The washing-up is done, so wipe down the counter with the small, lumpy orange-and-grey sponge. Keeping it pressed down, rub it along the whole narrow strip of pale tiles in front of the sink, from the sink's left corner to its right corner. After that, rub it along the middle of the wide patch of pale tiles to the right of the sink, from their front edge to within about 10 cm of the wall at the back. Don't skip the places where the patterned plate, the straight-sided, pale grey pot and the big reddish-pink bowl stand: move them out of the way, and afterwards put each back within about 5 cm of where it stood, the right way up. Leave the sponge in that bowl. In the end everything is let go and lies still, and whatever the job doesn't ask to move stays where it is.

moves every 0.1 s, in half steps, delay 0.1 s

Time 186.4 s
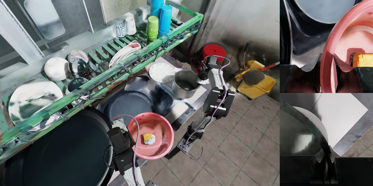C558 R606709410506590544598503479002 L485694309497571570592474530020

R548518548509518495499 L494520572518482513490
R552528555509518495499 L505538581517484512490
R547520549509516495499 L498526568515486510490
R543518539509514495499 L491522569518482510490
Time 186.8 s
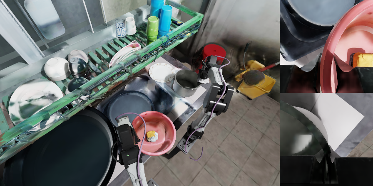C558 R610714415509590542596503474002 L490702315495571570592475531020

R537514533511512495499 L494522575520482512490
R533516532511512495499 L504532576520484512490
R532528528509510495499 L505544572518484510490
R529540519504510496499 L498546571521482510490
